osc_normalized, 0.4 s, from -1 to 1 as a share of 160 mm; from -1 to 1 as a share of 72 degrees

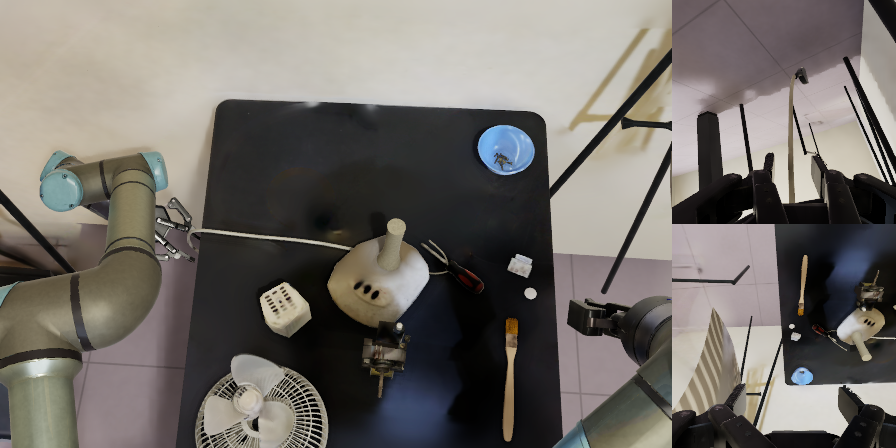R 376 -271 455, 52 -1 -85, -1 100 -2, 88. L 667 388 -177, -23 -88 -42, 91 -35 23, 38. Camera -3 11 1344, 45 6 -89, 13 -99 0

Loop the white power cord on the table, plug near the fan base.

[0.000, 0.000, 0.000, 0.000, 0.000, 0.000, -1.00, -0.002, 0.000, -0.005, -0.003, 0.000, 0.001, 1.00]
